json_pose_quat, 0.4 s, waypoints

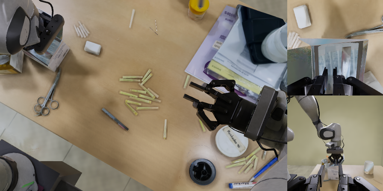R 444 -60 319, -6 100 0, 100 6 0, 30. L 420 434 99, 0 1 -100, -100 3 0, 13. Camera 240 -39 1095, 18 10 -98, 48 -87 0
{"right": {"position": [0.444, -0.060, 0.319], "rotation": [0.514, -0.486, -0.514, -0.485], "gripper": 0.030}, "left": {"position": [0.420, 0.434, 0.099], "rotation": [0.002, -0.695, 0.719, 0.004], "gripper": 0.013}}

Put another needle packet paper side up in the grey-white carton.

{"right": {"position": [0.443, -0.060, 0.319], "rotation": [0.513, -0.488, -0.514, -0.484]}, "left": {"position": [0.420, 0.436, 0.098], "rotation": [0.002, -0.695, 0.719, 0.000], "gripper": 0.028}}
